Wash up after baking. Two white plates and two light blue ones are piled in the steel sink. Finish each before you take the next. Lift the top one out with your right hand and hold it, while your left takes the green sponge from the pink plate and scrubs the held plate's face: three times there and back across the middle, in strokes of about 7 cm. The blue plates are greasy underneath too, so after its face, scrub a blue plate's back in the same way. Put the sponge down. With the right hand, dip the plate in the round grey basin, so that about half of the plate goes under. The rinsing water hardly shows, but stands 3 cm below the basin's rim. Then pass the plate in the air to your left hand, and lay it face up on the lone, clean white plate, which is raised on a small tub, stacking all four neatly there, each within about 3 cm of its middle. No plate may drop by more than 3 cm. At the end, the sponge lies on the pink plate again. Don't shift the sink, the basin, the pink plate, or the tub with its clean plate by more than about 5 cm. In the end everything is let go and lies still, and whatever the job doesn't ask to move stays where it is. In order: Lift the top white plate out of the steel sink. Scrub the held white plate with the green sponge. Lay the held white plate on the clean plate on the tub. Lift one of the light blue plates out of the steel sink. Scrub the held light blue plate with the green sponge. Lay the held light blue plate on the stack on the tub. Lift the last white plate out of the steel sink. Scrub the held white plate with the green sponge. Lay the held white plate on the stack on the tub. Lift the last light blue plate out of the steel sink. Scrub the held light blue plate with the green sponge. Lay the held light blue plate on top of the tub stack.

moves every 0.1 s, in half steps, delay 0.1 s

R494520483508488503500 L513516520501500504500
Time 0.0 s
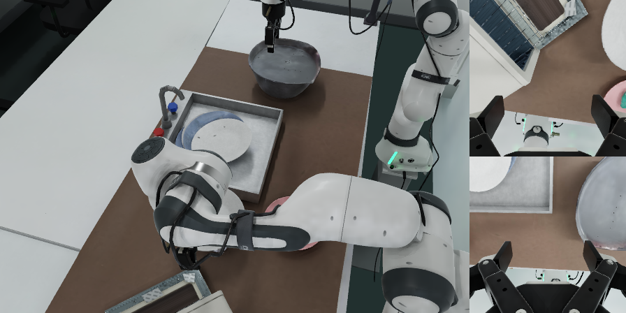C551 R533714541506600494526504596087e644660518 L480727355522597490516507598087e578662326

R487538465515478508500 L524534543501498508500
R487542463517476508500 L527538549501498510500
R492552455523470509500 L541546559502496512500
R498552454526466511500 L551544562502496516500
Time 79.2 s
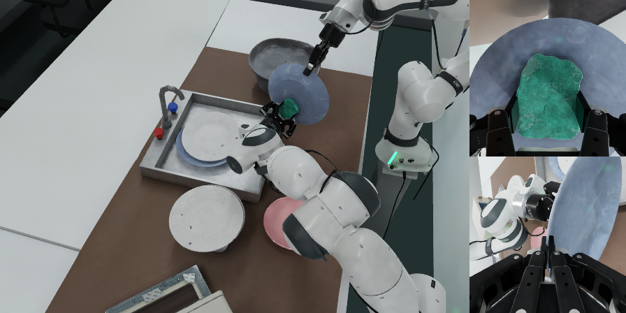C551 R558720513445563446526575561005e710676521 L548756511556511582430452553056e551691361

R506504497 L522424499e537458491
R506510497 L530406496
R504514497 L532414496496504499490
R503516495 L540406494494504499490
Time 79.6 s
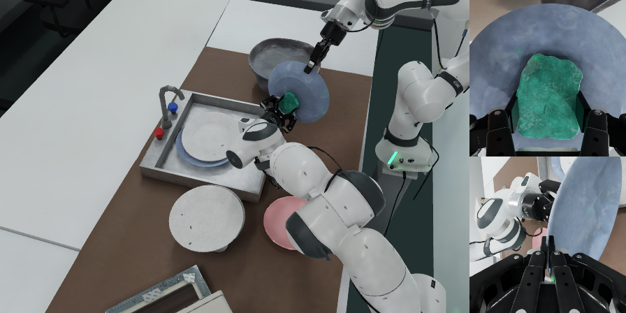C551 R559718513444563446525575561005e711676521 L548748512555510583431450552056e553688360

R502516498 L543402492494504499490
R502514498 L541418490494504497490
R500510498 L531470490494504497490
R498504500 L521524489495504497490
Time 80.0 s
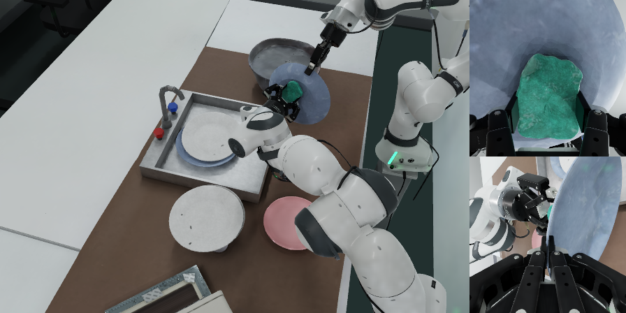C551 R559720513445563445526575560005e711676521 L550736512555511583431449552056e557684358

L517546490495504497490
R496496503 L507572491495504497490
R493488505 L497590492
R493486505e495496493 L499586492
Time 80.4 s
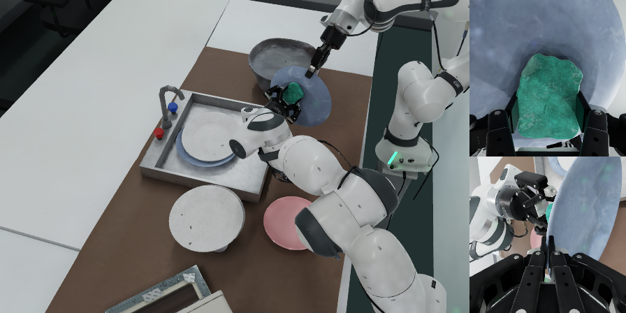C551 R560722512446564445527575560005e711676521 L550740512555511582431451553056e557684358

R493486505e495496493 L497594494
R493490505 L495594497
R495494505 L498574498
R496498503 L487542476496504503490
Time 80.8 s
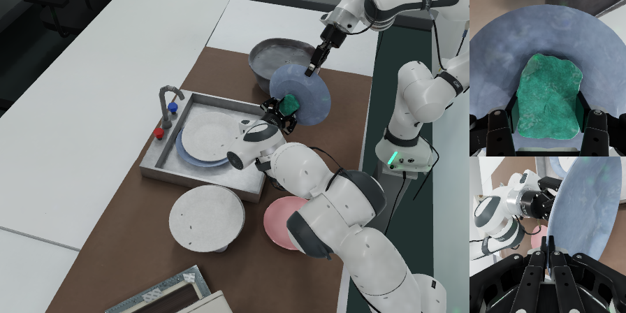C551 R560720513445563445526575560005e711676521 L548753511555512583430452553056e553689360

R496500503 L475508453493504505490
R498504502 L464484430491504509490
R499506504 L472478429491506509490
R499508506 L485494407480508515490
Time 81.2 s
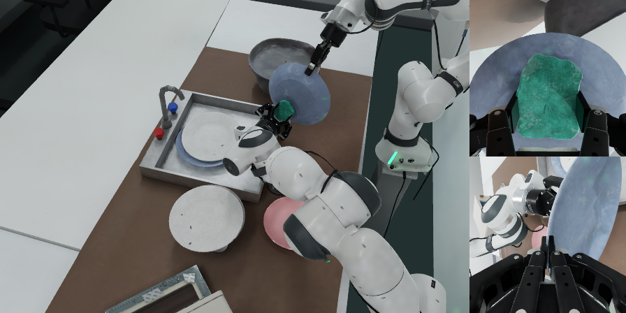C551 R559719512445563445526575561005e711676521 L543756508554512584430451552056e552690360

R499508506 L501514391471510520490
R501506504 L510522385465510521490
R500504500521476521495 L513530377461510526490
R502502498542450543495 L515536373457510528490
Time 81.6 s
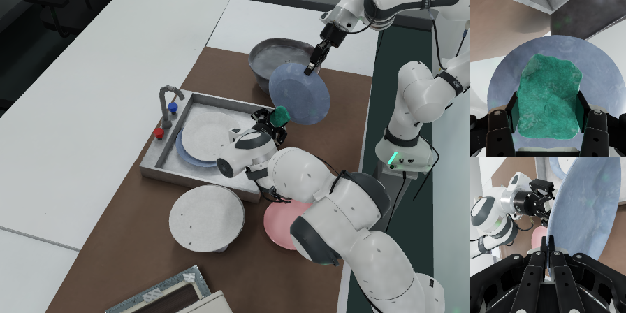C551 R559720513445563445525575561005e711676520 L540756499554523581435449557056e555684355

R502502498547446548495 L514536385459508526490
R502502498554436555495 L512538383459506526490
R503502495561428560495 L511542379457506528490
R507500495554434555495e517528566 L511540387461504524490
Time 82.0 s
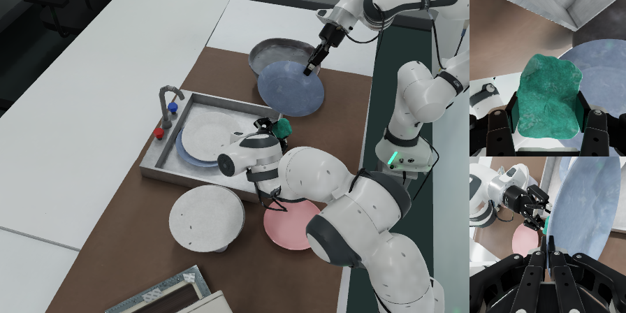C551 R558721514445564446490559580005e711676523 L541761487553541574444451567056e561676350

R509494493557432559495e522534570 L510540384459504526490
R513492492559426564495 L509540380457504528490
R513490492552434557495 L509536390461502526490
R515490490555430561495 L511536387459502528490
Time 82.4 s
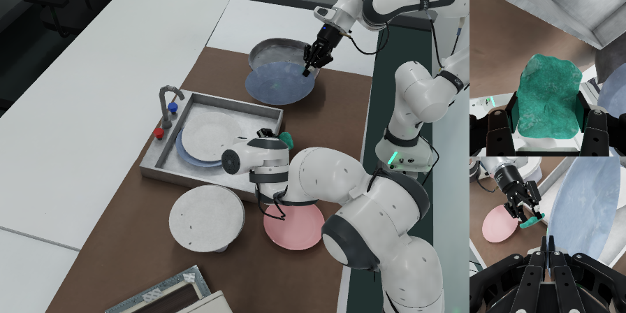C551 R557722514446565446449525582005e710677530 L541766475550557566452455575056e568671347

R514490488557426565495 L514538381458502530490
R514492488551434560495 L513534391461502528490
R514494486553430561495 L512534385461502528490
R516496486558424567495 L511536379460502530490
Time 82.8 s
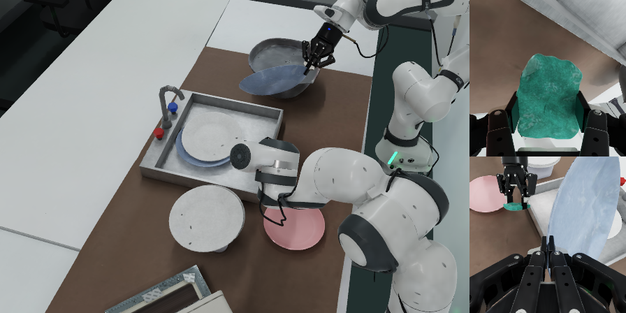C551 R557721515446565447422485561004e711681539 L542772464543571555460461583056e574667344

R516496486551432560495 L511532387463500527490
R514494484551428562495 L512532383464500529490
R514494482556424567495 L511532379462500532490
R514494482549432560495 L511528387466500529490
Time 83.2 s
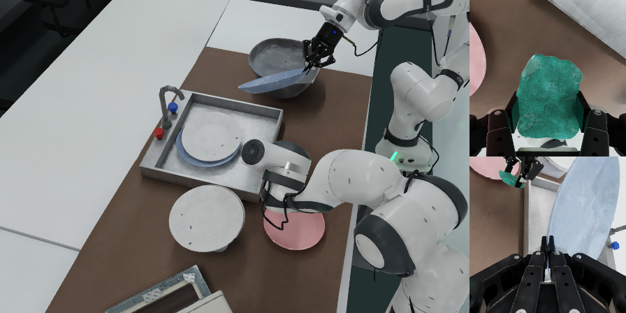C551 R558721515446566447417449522004e712685547 L544777453535583543467469589056e581665341

R518492510533460532495 L510528385464500529490
R522490541519488507495 L510530382464500531490
R524490557513504494495 L509528388466498529490
R525488577514514484495 L510528385466498531490
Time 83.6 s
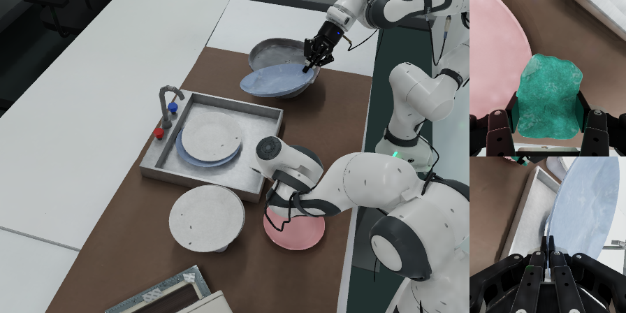C551 R558720518446567449423436496004e713689551 L545782441526592529472478594056e587662338

R525490591513520478495 L512528381464500533490
R520492584513522476495 L511524389466500531490
R517498591514526472495 L509530390468500531490
R513502595516528470495 L507536390468500533490
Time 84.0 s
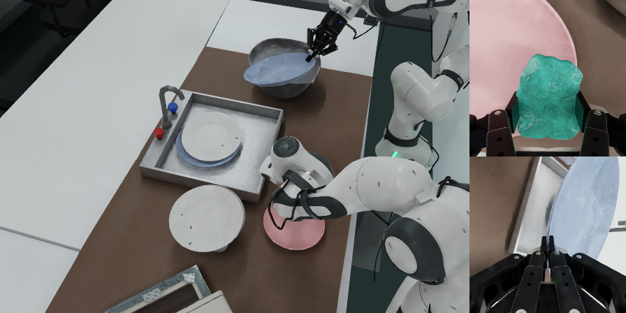C551 R562718529448573456419442500004e715688546 L547787430515598515477489597056e592661335

R510506587514524472495 L504534396472498530490
R513508593516526470495 L501540417479498523490
R515512597516528468495 L493544434484496518490
R514512589514526470495 L487540447488496516490
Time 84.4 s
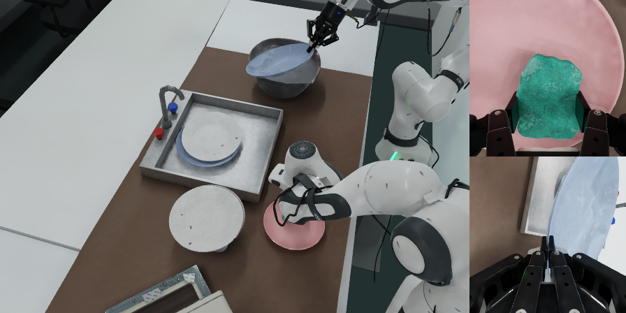C551 R564718541452581465413452507004e712682541 L550794421506600504480497598056e594661334

R517518593516528470495 L486530458491496511490
R521524596516528468495 L489520467493496509490
R520524586514526470495 L488514473493496507490
R525530589514528470495 L488510475493496507490
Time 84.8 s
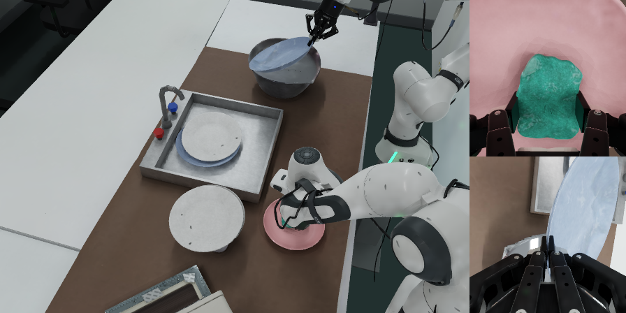C551 R566720553459588474409462516004e708677536 L549797418503600503480498598056e594661334

R524534587516528470495 L488510475493496507490
R526538585514526472495 L491510477493496505490
R521528564511520478495 L493508479495496505490
R518524556511516480495 L496506486496498503526
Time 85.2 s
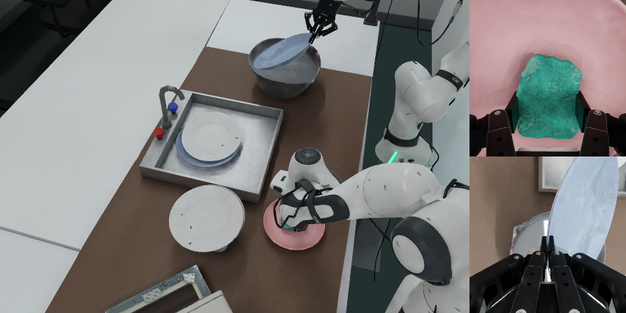C551 R569724563467593483407472525004e703672532 L548797417501600501479499598056e594661334

R519522552509516481495 L497502492498498502526
R521520550510514482495 L499500496500500500526
R521518548508514485495 L500500498500500500521
R518516544508512485495 L500498498500500500509
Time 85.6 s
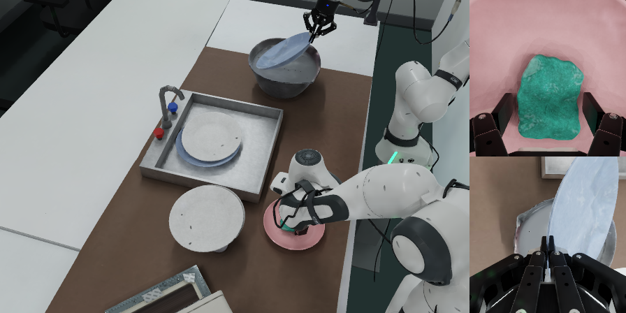C551 R570727568473595487407477529004e699670531 L548798415500600500478500597078e594661334

R518514540508512487495
R517512538508512487495
R517512536508510487495
R517512536506510487495
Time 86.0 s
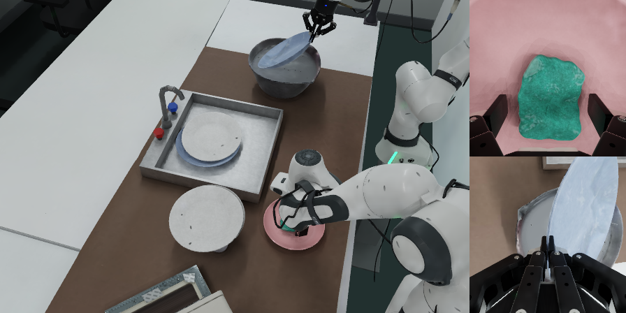C551 R571729571476596489408480533004e697668530 L548798415500600500478500597082e594661334

R517510532507508489495
R514506528507508491495
R513504524507506493495
R513502520505506493495
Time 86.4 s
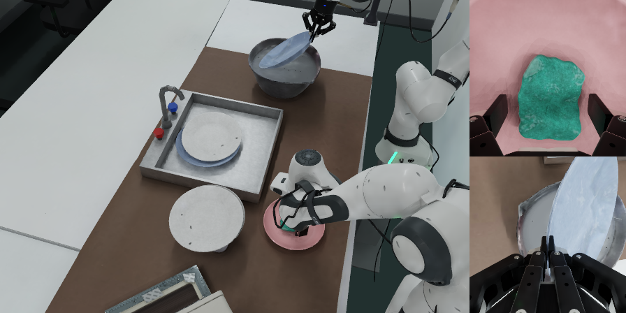C551 R571730573478597490408482534004e696668530 L548798415500600500478500597082e594661334

R513502520505504493495
R513502518505504493495
R510502515503504495495
R505502507
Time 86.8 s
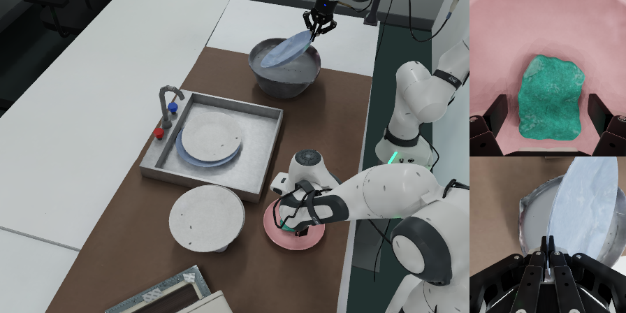C551 R573730575480598492408484535004e696668530 L548798415500600500478500597082e594661334

hold
hold
R497498496
R497498496
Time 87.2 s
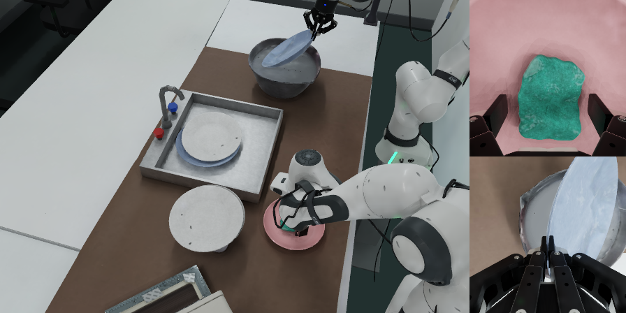C551 R573730576481598493408484536004e696668530 L548798415500600500478500597082e594661334

hold
hold
hold
hold
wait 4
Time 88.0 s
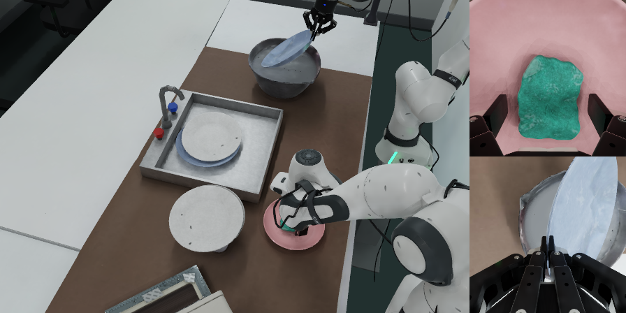C551 R573730576480598493408484536004e695668531 L548798415500600500478500597082e595661334

R502520512503506490495 L502472500
R502542526503512477495 L502442500
R497562535505516467495 L500418512504498499500
R486574542505518461495 L497402525508496501500
R477582536505516463495 L496406543514492502500
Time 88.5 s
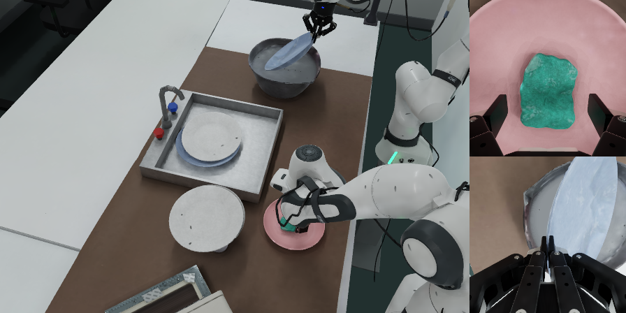C551 R575735578488599494409492541004e691666531 L547792416500600501476499597082e599660332

R472586530506512469495 L496416555519488503500
R476584519505508479495 L495426565520486501500
R482582513503504490495 L496432569522484501500
R487556510 L492434576524482501500
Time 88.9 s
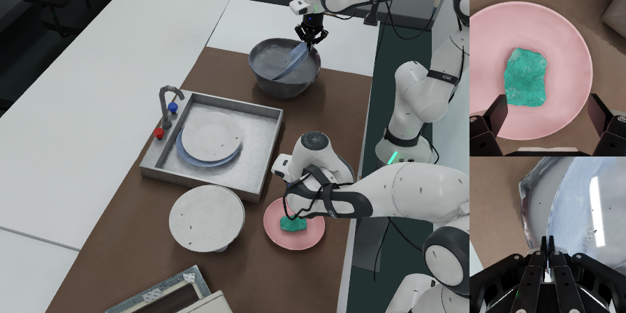C551 R572747581504600497411505546004e677661530 L546779423496599510472489595082e606660328

R493536505 L491434578524480501500
R496518499 L489434578526478500460
R495512497 L488432576526478500460
R496482488499502508495 L489438568524480499460
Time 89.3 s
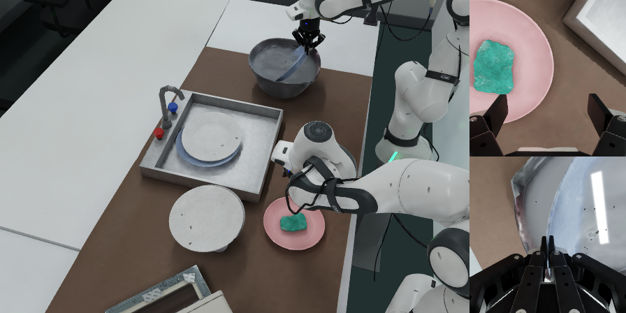C551 R571751583506600498412506546004e673660530 L543769434492597522465477591074e607660327

R496452482500502512495 L490444560520480499465
R497424476500502516495 L491450554518482498480
R501428478500502514495 L496466541514486498491
R510424456502504526495 L492458547516484498500
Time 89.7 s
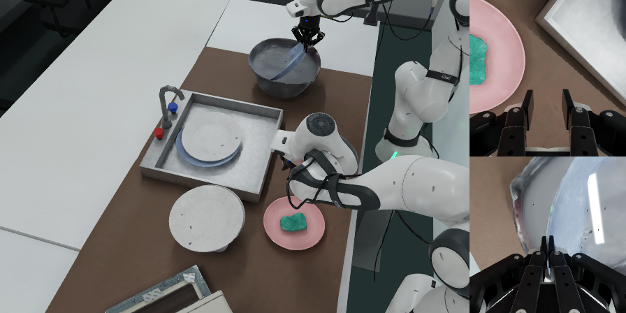C551 R569746581501600499412502547004e676661530 L541760441489595531460468585032e608660327

R515424435505508538495 L490448556520480497500
R512436415506504542495 L486442560522478497500
R511450402508498545495 L486440558522480495500
R509466404506494544495 L487448552520480495500
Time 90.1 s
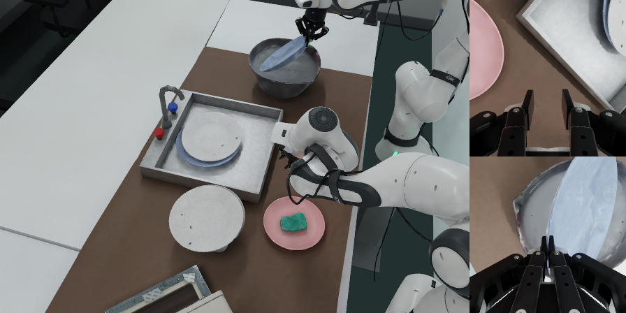C551 R568734573487599500414488549004e688664529 L539752447486591538454460579032e608660327

R499486405505488538495 L487452548520482495500
R491500406502484532495 L484456547518482496500
R483506405502480528495 L484456545518482496500
R483508424503484520495 L487468538513484494500
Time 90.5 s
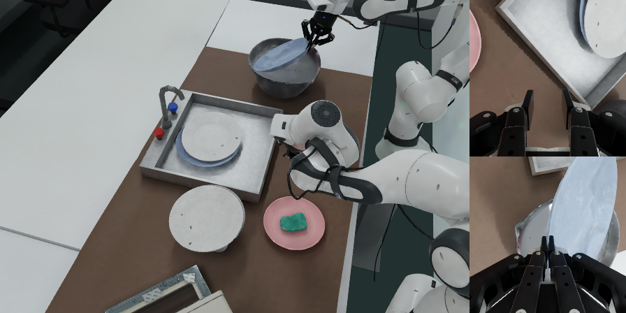C551 R567731560469595500414472543004e703671528 L537745453483588545449453572032e608660327

R477512420501480518495 L485468538513484494500
R472512415499478518495 L483466541515484494500
R465516406497472519495 L480462545518482496500
R475512421496476515495 L483470539513486494500
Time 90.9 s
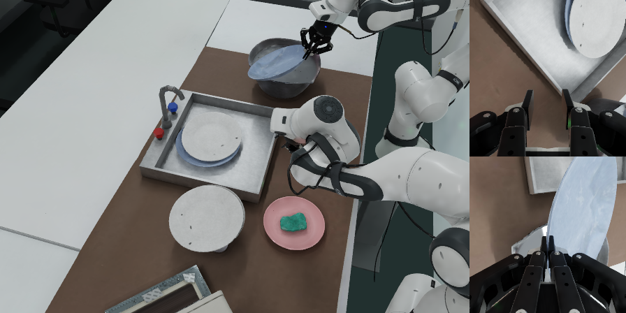C551 R562732549462592498413465535004e706674530 L535739457480585549445448566032e608660327

R475514419496474515495 L488484530509490495500
R472514417496470515495 L491496523505492493500
R467518408494466515495 L493502519505494493500
R475516423494470513495 L492506517503494494500
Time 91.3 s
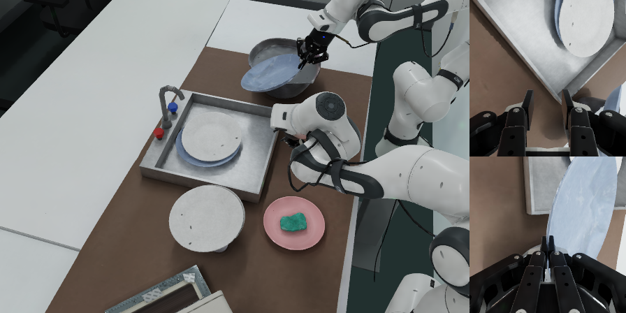C551 R557734538457590493412460525004e705674534 L534735459478583552443446562032e608660327

R473520423494470513495 L492506517503494494500
R469522424494468513495 L492506517503494494500
R462526414494464513495 L494506517503496494500
R468524430495472509495 L494506517
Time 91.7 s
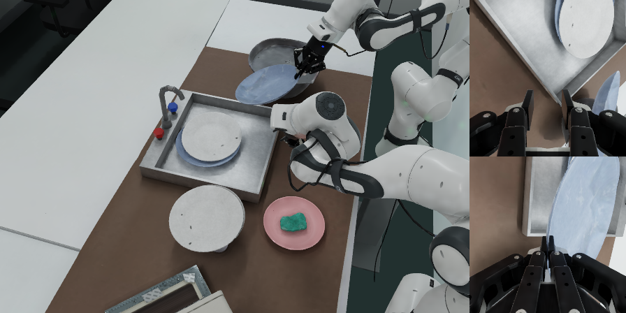C551 R553736526454587485411455513004e702674539 L534735459478583552441446561032e608660328

R462526431495472509495 L496506515
R458526429497470508495 L497506510
R455528423497468510495 L499504506
R461526435497472508495
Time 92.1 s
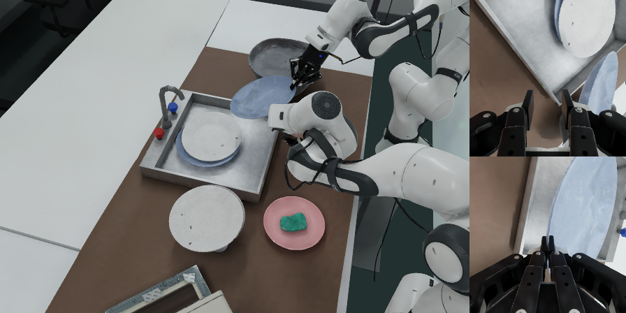C551 R549739515453585477413452501004e697673544 L533736461479583552440447560032e606660329

R464526442497476506495
R467522454497478506495 L504496497
R470518460497480506495 L503498495
R471512466499482506495 L501498496
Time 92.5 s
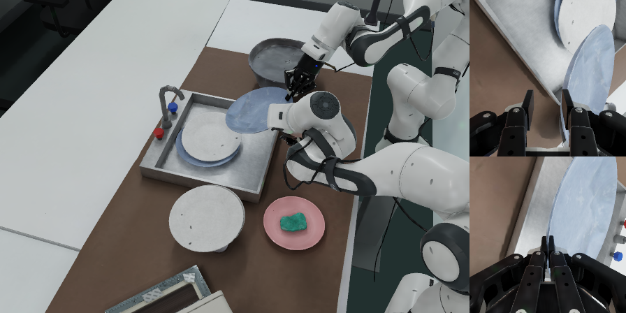C551 R544743505453583470414449491004e689671547 L533736462480583553440447560032e605660330

R474510473499486506495 L501498494
R475506479499488506495 L501498494
R475506483499490504495 L501498494
R478504485499490504495 L501498494
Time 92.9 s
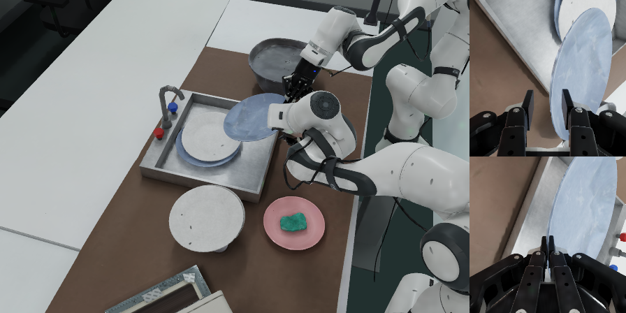C551 R543744501454582467416447486004e685670549 L533736462480583553440447560032e605660330

R476504487501492504495 L501498494
R476504487501492504495 L501498494
R479504491501494504495 L501498494
R481504497501494504495 L501498494
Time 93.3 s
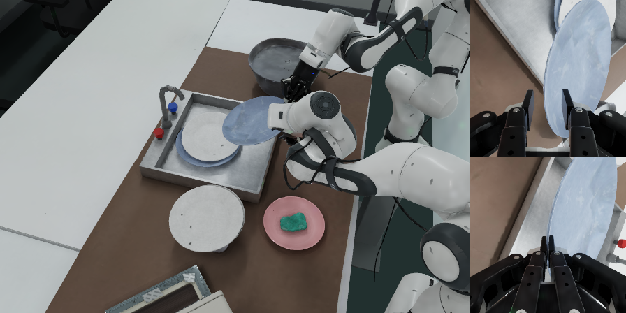C551 R541745498454582465417447483004e682669550 L533736462480583553440447560032e605660330

R482502501 L501498494
R484500504 L501500494
R484498504 L501502494
R486498504 L501504494
